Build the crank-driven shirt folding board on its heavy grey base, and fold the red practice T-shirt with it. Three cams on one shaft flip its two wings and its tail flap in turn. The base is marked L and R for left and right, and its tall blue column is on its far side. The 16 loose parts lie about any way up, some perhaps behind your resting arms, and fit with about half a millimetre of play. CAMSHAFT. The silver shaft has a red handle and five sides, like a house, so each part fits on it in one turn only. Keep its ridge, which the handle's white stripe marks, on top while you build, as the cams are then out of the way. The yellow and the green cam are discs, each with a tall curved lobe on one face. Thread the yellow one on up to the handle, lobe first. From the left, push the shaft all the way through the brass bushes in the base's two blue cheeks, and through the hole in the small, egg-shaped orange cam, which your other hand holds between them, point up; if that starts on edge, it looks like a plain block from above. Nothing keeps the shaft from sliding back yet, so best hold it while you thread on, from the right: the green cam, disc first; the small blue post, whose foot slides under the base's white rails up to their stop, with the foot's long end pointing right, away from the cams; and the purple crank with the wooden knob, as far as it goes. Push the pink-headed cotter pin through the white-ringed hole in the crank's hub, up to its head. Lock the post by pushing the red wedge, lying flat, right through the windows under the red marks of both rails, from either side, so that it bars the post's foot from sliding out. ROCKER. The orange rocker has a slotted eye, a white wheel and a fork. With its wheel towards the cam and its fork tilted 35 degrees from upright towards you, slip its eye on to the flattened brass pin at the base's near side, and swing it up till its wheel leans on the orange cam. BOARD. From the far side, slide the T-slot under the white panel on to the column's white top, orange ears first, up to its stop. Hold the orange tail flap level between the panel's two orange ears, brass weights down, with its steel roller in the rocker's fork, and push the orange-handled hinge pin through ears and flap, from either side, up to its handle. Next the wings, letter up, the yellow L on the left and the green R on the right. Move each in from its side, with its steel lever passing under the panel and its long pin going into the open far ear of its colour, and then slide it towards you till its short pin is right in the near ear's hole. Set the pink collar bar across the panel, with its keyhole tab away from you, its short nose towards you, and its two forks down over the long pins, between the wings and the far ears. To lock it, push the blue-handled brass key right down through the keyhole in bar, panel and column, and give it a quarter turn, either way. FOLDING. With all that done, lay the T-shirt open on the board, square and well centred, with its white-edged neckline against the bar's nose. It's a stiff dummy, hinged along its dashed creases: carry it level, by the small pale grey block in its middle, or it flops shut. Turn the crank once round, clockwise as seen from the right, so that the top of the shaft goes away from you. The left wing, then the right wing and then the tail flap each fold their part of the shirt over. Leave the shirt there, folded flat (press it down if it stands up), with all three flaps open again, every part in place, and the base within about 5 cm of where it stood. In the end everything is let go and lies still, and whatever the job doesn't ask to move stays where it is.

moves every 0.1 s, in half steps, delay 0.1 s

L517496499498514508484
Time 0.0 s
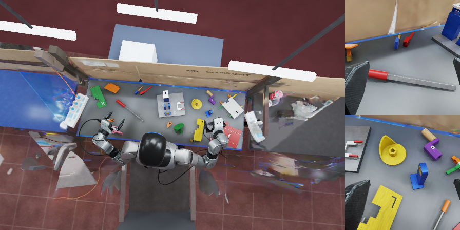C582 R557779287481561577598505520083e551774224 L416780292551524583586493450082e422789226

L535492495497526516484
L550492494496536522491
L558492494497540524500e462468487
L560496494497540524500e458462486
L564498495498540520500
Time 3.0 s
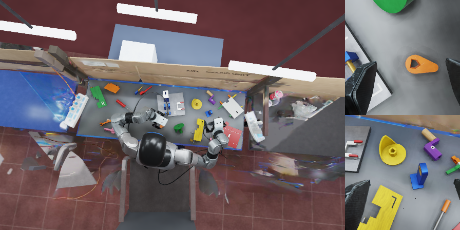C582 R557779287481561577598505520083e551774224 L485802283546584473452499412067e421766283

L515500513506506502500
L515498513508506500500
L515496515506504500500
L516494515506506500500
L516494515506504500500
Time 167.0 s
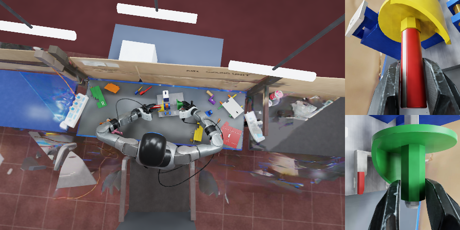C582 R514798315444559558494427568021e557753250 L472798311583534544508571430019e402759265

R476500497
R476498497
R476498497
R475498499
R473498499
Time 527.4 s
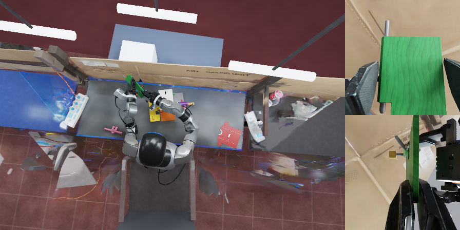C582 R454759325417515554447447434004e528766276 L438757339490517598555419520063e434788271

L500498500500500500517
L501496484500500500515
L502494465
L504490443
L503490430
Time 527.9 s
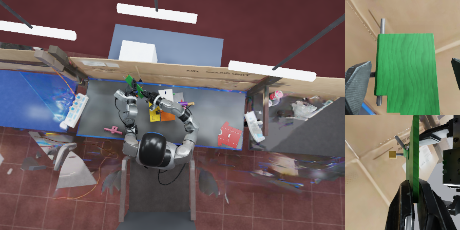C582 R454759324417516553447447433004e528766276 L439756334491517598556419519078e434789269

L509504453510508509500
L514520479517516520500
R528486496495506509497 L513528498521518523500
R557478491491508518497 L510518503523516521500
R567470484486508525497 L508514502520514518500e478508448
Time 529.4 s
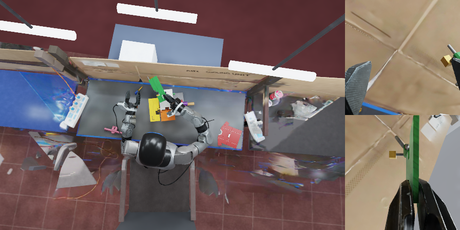C582 R487756318423505564456423453004e548771255 L441765326514482597582447479065e427794240

R575514472487506517497 L481512486516500523466
R548504478492502512497 L484506491512500518485
R546504478492500512497 L484506489511500520495
R555510474489502516497 L483508487512500522500
R577522472484506518497 L477512485515500527500
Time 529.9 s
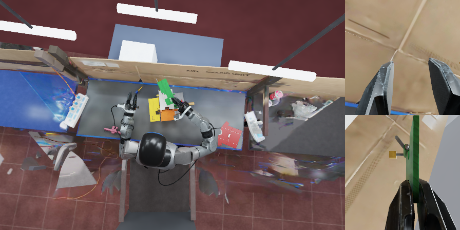C582 R501759313426504567461417461004e552770245 L440768324520475595587461471032e425793236

R552510479490504514497 L481506488511498520500
R552510479490504514497 L481504488511500520500
R559518477487506517497 L479506486512502524500
R575530472482508520497 L477510485513502529500
R550516479489504516497 L481506488508500521500
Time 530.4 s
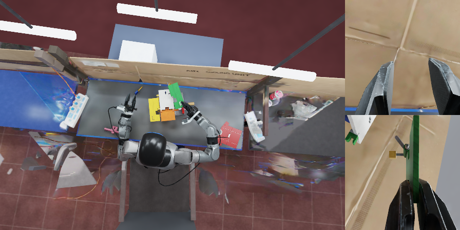C582 R514763309430502571468410472004e555769234 L438770322528471592591478465032e423791233

R548520478489506518497 L479506488508500521500
R553530476485508523497 L477508485509502526500
R560540472480510526497 L475510485510504530500
R550548471479510529497 L474512482511506534500
R540558470476512533497 L473514480512508539500
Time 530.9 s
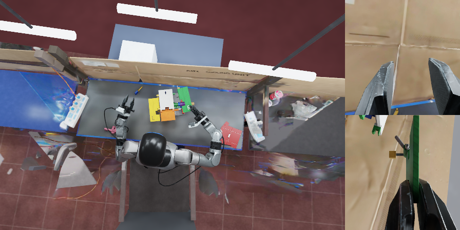C582 R526770304435500576480404483004e554769227 L436772320538471588591496459032e420790232

R525546478481510524497 L476510483508504529500
R503542484484508520497 L475508485507504527500
R483540487484506520497 L477506485505504524500
R479544488483506522497 L477508485504504524500
R479536488484504518497 L479506486503502520500
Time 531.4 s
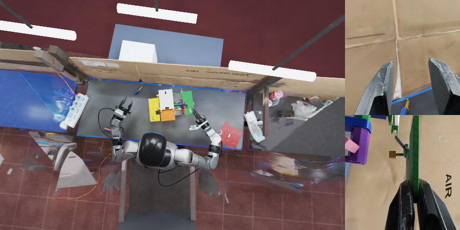C582 R527780302441500581495400496004e551772223 L433775317551476583586516452032e416787232

R484528489488502513497 L482502491504500514500
R489518488491500508497 L480504490505502520500
R493508490494500505497 L477506487504506524500
R495506490496498505497 L477506485503506526500
R495506490496498505497 L477504487503504520500
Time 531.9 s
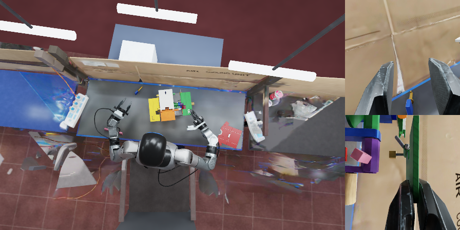C582 R525782302443501582497400499004e550774222 L431776315558482579580527447032e414786233

R495506490496498505497 L479502488503504520500
R496506491496498505497 L480502490503504520500
R495506490496498505497 L480502490502504521500
R495506490496498505497 L480504490502504521500
R496506491 L480500490501504517500
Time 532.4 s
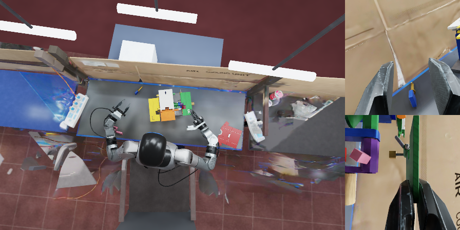C582 R525782302443500582498400498004e550774222 L430778313565489575573538442032e412784233

R495506490495498503497 L483498493501500511500
R495506490495498503497 L485494496502498507500
R495506490495498503497 L487494496503496503500
R496506491496498505497 L486494498
R496506491496498505497 L486494498
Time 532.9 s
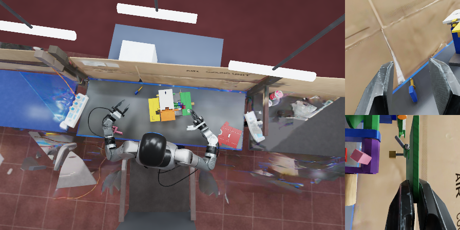C582 R525783302443501582498400499004e550774222 L430778313567492574570540441032e410783234

R496504491 L486494498
R498504493 L487494496
R498504493 L487494496
R498504493 L487494496
R498504493 L486494498
R498504493 L486494498
R498504493 L486494498
R498504493 L486494498
R497502495 L486494498
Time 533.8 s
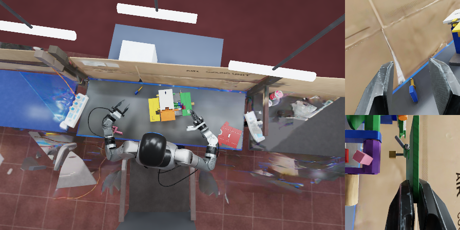C582 R525783301443500582499400499004e550774221 L429778313567492574570541441032e410783234

L490494497
L490496497
L492496498
L492494498
L492494498
L492494498
L492494498
L492494498
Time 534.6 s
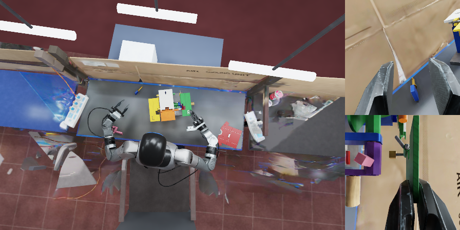C582 R525783301443500582500400500004e550774221 L429778313566492574570541442032e410783234

L494496498
L494496498
L494496498
R501500498501500498497 L494496498
R499502496502498494497 L494496498
R500502494504498493497 L494496498
R500502494505498491497 L494496498
R497502495504500493497 L498496499
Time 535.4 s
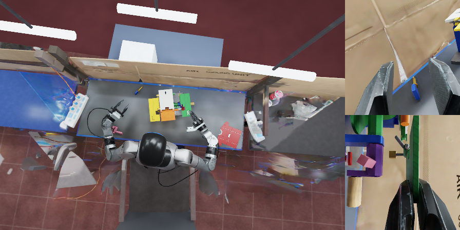C582 R525783300442501581497400499004e550774220 L428778312566492575570541442032e410783233

R492500498 L498498499
R490498499
R487500501
R487502501
R487502501
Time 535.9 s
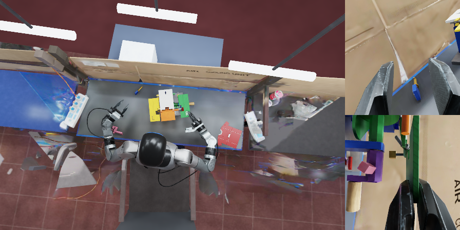C582 R522783299441501581496400498004e549774219 L428778312566492575570542443032e410782233

R489502501
R492502500
R494504500
R494504500
R494504500
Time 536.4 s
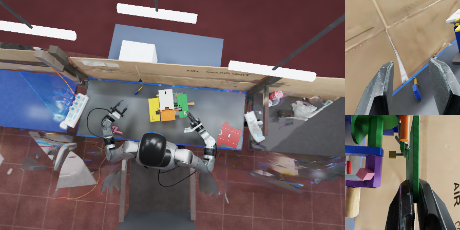C582 R520783299441501581496400498004e548775219 L428778312566492575571542443032e410782233

R494504500
R490504499
R487506501
R489506501
R494504500
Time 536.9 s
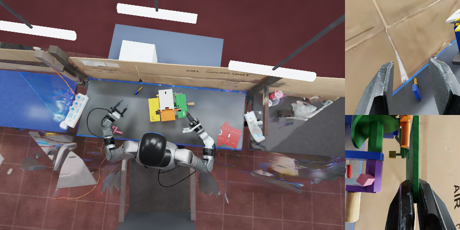C582 R518783299441501581496400498004e547776218 L428778312566492575571541443032e410782233

R494504500
R492504500
R492504500
R490504499
R490504499
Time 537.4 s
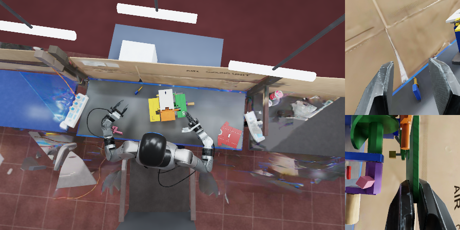C582 R517783299442501582495400498004e546777218 L428778312566492575571541443032e410782233

R488504497
R487504496
R487504496
R487502496
R487502496
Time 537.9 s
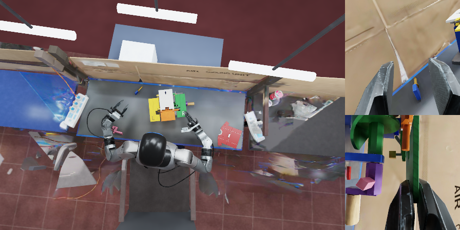C582 R517784299443501582495400498004e546777218 L428778312566492575571541443032e410782233

R488502497
R490500497
R492500498
R492500498
R492500498
R492500498
R492500498
R492500498
R493500496
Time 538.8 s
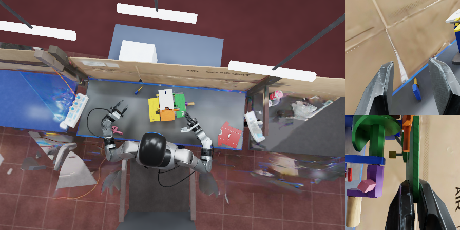C582 R516784299443502582495400498004e545777218 L428778312566492575571541443032e410782233

R495500496
R495498496
R497498497
R497498497
R497498497
R497498497
R497500497
R497498497
R497498497
R497500497
R497498497
R497498497
R497500497
R497500497
R497500497
R496500499
R498500501
R496502501
R494502498498498501497
R495502496499498502497
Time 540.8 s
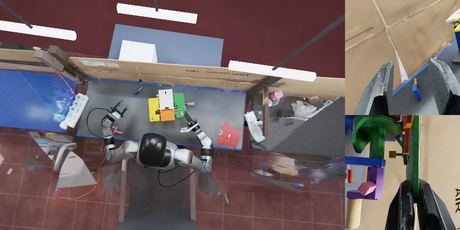C582 R515784299442502582495400498004e545778218 L428778312566492575571541443032e410782233

R495502496
R495500494500496500497
R495500494
R495498496
R493496496
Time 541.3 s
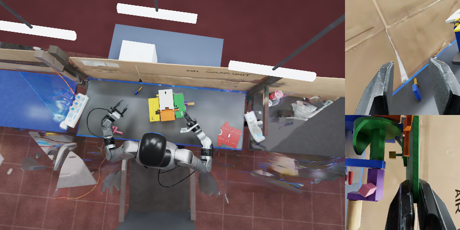C582 R515784298442501581495400498004e545778218 L428778312566492575571541443032e410782233

R492496498500496500497
R492498498
R492498498
R494498498
R494498498
R494498498
R494498498
R494498498
R494498498
R496498499
R496498499
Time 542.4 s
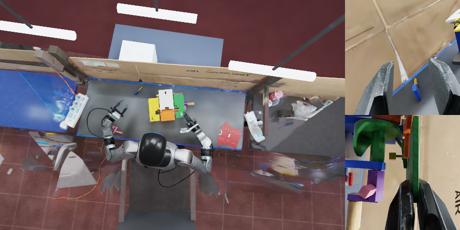C582 R514784298441502581495400498004e545777217 L428778312566492575571541443032e410782233

R496498499
R496498499
R496498499
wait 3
R502500501499502502497
R508500500498504499497
R512500501498506499497
R511500499500506500497
R511502497
R510502495
R510502495
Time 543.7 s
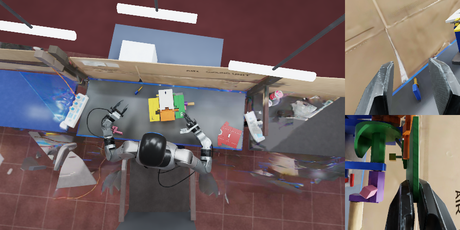C582 R515784297441502581496400499004e545777217 L428778312566492575571541443032e410782233

R510500495
R509502496
R509502498
R505504497499502498497
R505504497
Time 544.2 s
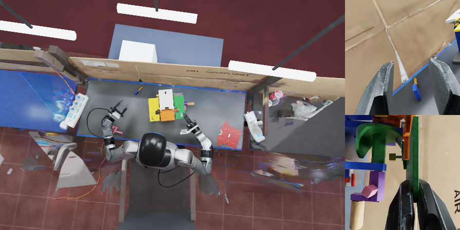C582 R515784296441502581495400499004e545777216 L428778312566492575571541443032e410782233

R504506495
R500500500500500500497
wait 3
R503502505
R505502510498502499497
R505502512
R502502513
R502502513
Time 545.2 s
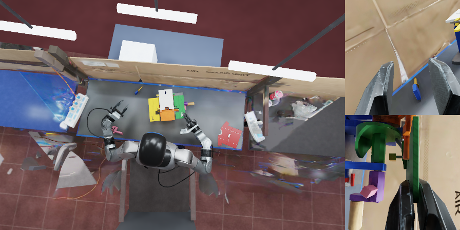C582 R515784297441502580495400499004e545777217 L428778312566492575571542443032e410782233

R504502516
R504504516
R504504516
R507502510500506500497
R510502507501506498497
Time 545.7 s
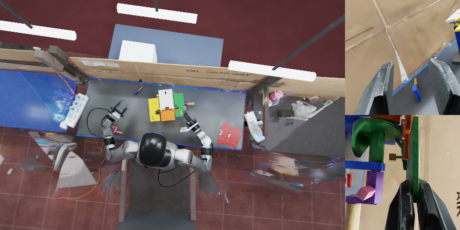C582 R514784300441502580495400499004e546778219 L428778312566492575571542443032e410782233

R510502507501506498497
R511502505501506498497
R511502505501506498497
R510502507501506498497
R510502507501506498497
R511502505501506498497
R511502505501506498497
R511502505501506498497
R511502505501506498497
R510502507501506498497
R511502505501506498497
R509502505
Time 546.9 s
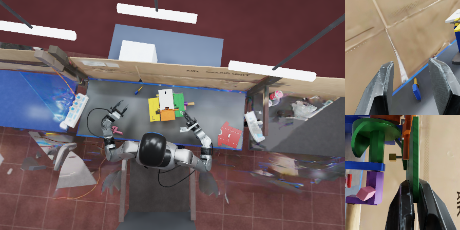C582 R514784300441502580495400499004e545778219 L428778312566492575571542443032e410782233

R509500505
R509500505
R509500505
R509500505
R509500505
R509502507
R509500507
R509502505
R509502505
R509500505
R509502505
R509500507
R509500507
R514500508501506498497
R516500511501508498497
R516500511501508498497
R516500511501508498497
R514500508501506498497
R514500508501506498497
R514502508499506498497
R512500508501506498497
R512500508501506498497
R510502507
R510502507
R509502507
R509500507
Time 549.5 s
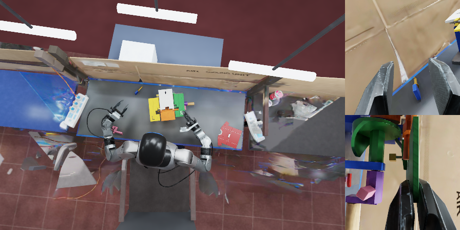C582 R514784300441502581495400499004e545778219 L428778312566492575571542443032e410782233

R507500506501504498497
R507502504
R507502504
R507502504
R505502504
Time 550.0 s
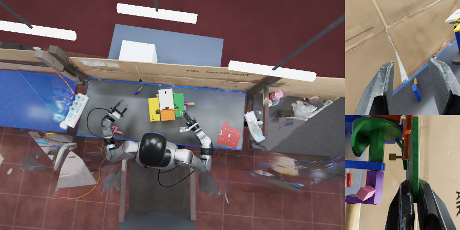C582 R514784300441502581495400498004e545778219 L428778312566492575571542443032e410782233

R505502504498502499497
R505502504
R505502504
R505502504
R505502504
R506502502
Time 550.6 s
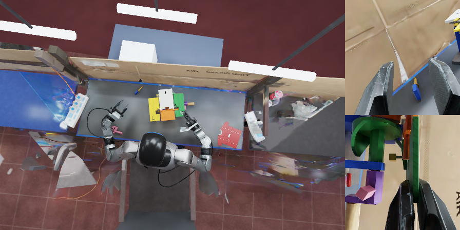C582 R514784300441502581494400499004e545778219 L428778312566492575571542443032e410782233

R504502501
R504502501
R504502501
R504502501
R504502501
R504502501
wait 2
R503500503
R505500506
R505500504
R503500503
R503500503
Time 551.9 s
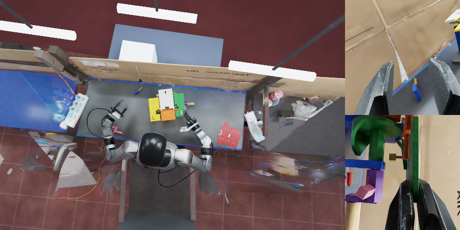C582 R515784300441502581495400499004e545778219 L428778312566492575571542443032e410782233

R503500503
R503500503
R503500503
R503500503
R503500503
R503500503
R503500503
R502500499
R504500495
R504500493
R502500492
R499500489
R497500489
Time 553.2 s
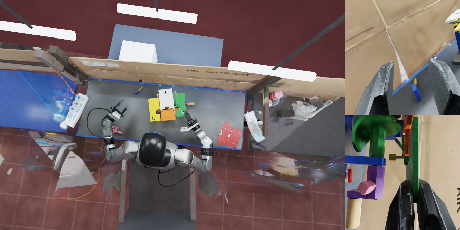C582 R516784300443502582495400499004e545778218 L428778312566492575571542443032e410782233

R495500488
R493500488
R494500486
R494500484
R494500484
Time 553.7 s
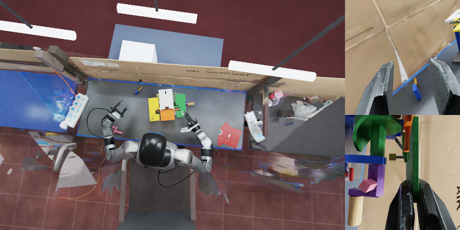C582 R517784299444502583495400499004e545777217 L428778312566492575571542443032e410782233

R492500485
R488502484501494498497
R500500500500500500497
hold
hold
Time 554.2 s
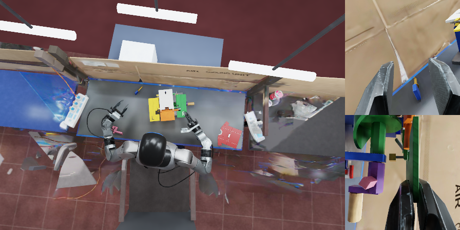C582 R517784299445502583494400499004e545777216 L428778312566492575571542443032e410782233

R497500497
R497500495
R497500495
R498500501
R498500506
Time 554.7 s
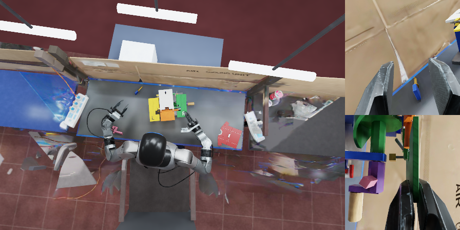C582 R517784299445502584494400499004e545777217 L428778312566492575571542443032e410782233

R498500508
R494502507
R489502503
R487500502500494500497
R485498502500492500497
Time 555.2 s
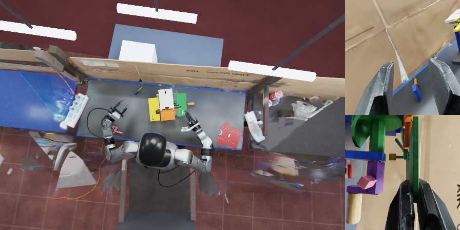C582 R517784300445502583495400499004e545778218 L428778312566492575571542443032e410782233

R483498501501492498497
R486498498500494500497
R488500497
R490498497
R492498498
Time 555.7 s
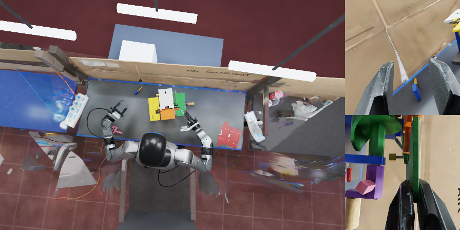C582 R516784301443502582494400499004e546778219 L428778312566492575571542443032e410782233

R492498498
R492498498
R492498498
R492498498
R493498496
R493498496
R494498498
R496500499
R497500497
R497500497
R496500499
R496500499
R497500497
R497500497
R496500499
R496500499
R497500497
R497500497
R496500499
R496500499
R497500497
R495500496
R491502495500496500497
R491502495
R493502496
R493502496
R493502496
R493502496
R493502496
R493502496
R493500496
R493500496
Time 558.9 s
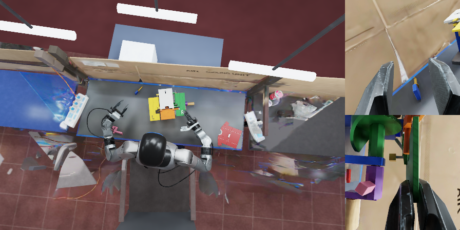C582 R516784301442502582494400499004e546778219 L428778312566492575571542443032e410782233

R493500496
R493500496
R493500496
R493500496499496498497
R489500495499494498497
R489500495499494498497
R491500495
R491502495
R491502495
R491502495
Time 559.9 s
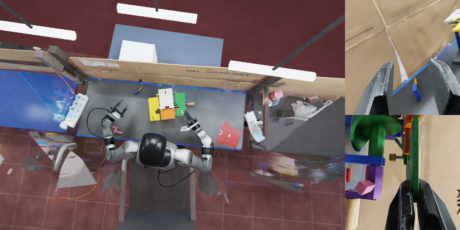C582 R516784301442503582493400499004e546778219 L428778312566492575571542443032e410782233

R491502495
R491502495
R491502495
R491500495
R491502495
R489502495
R487502494
R488502492
R489502488
R489502487
R490502485
R490502485498494501497
R492502485
R501502490
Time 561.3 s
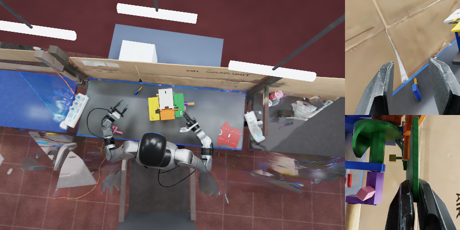C582 R514784299440503580494400499004e546777219 L428778312566492575571542443032e410782233

R501502488
R501502488
R500502485
R501502488
R501502490
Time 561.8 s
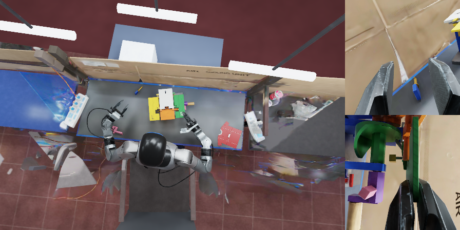C582 R514784297440503580494400499004e546777217 L428778312566492575571542443032e410782233

R498502491
R497504489498498499497
R495506490
R493506488496496499497
R493506488
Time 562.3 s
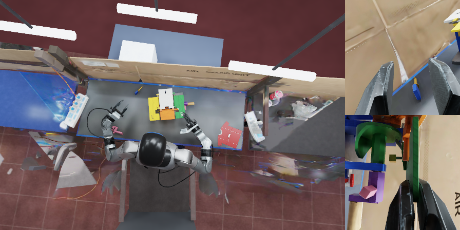C582 R514784297440503580494400499004e546777217 L428778312566492575571542443032e410782233

R495506490
R498502493498498499497
R501502496
R499502496
R499502496
R500502494
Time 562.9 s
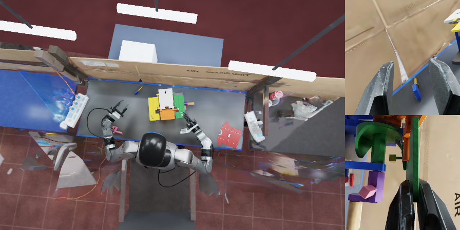C582 R514784297440503580493400499004e546777217 L428778312566492575571542443032e410782233

R500502494
R500502494
R499502496
R499502496
R500502494
R500502494
R500502494
R500502494
R494502498
R489500503498496499497
R490500507
R490502507
R490502505
R490502505
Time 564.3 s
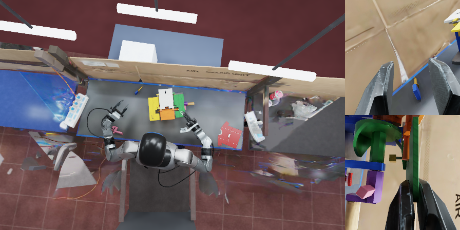C582 R514784299440504580492400499004e546777219 L428778312566492575571542443032e410782233

R492502506
R491502508
R492500506
R494500505
R498500501499500504497
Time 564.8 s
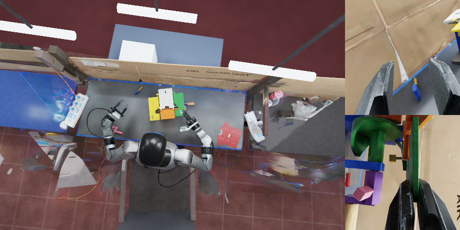C582 R514784301440504580492400499004e546778220 L428778312566492575571542443032e410782233

R502500501499502504497
hold
hold
hold
hold
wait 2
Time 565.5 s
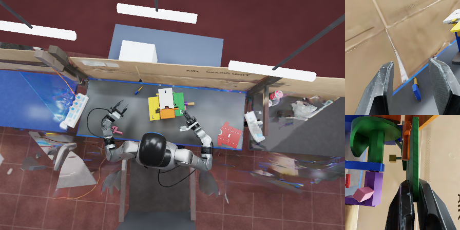C582 R514784301440503580494400500004e546778221 L428778312566492575571542443032e410782233

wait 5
R503502497502496501497
R506502495502494501497
R504500495502494501497
hold
hold
